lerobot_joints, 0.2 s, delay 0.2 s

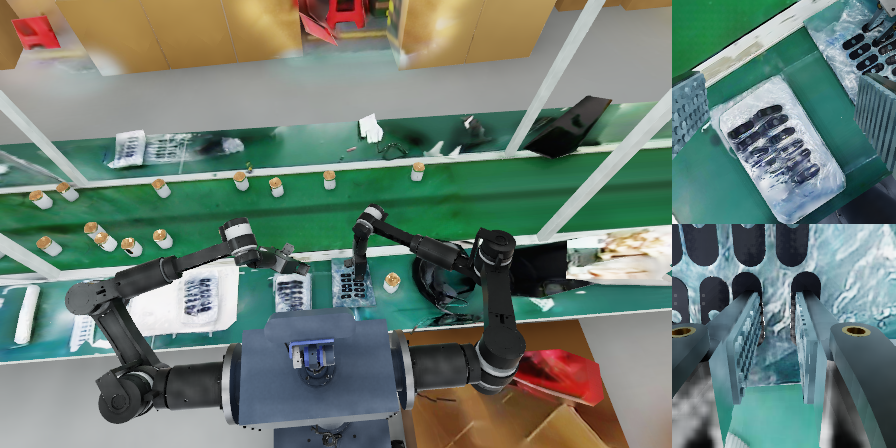R joints -17 74 -67 77 80 -37, 425 -148 25, 0 0 -100, 100 -1 0, 19. L joints -21 58 -107 88 -76 137, 384 67 277, 37 -24 -90, -56 -83 -1, 71. Camera -137 -40 1398, 50 -3 -87, -8 -100 -1
{"right_j1.pos": -16.8, "right_j2.pos": 73.7, "right_j3.pos": -67.3, "right_j4.pos": 76.9, "right_j5.pos": 79.6, "right_j6.pos": -37.5, "right_grip.pos": 22, "left_j1.pos": -20.9, "left_j2.pos": 58.3, "left_j3.pos": -106.6, "left_j4.pos": 87.7, "left_j5.pos": -76.2, "left_j6.pos": 136.8, "left_grip.pos": 84}

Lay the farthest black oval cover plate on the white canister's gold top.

{"right_j1.pos": -16.8, "right_j2.pos": 74.0, "right_j3.pos": -66.7, "right_j4.pos": 77.0, "right_j5.pos": 79.5, "right_j6.pos": -37.8, "right_grip.pos": 33, "left_j1.pos": -20.7, "left_j2.pos": 58.9, "left_j3.pos": -106.2, "left_j4.pos": 87.8, "left_j5.pos": -75.8, "left_j6.pos": 136.6, "left_grip.pos": 85}
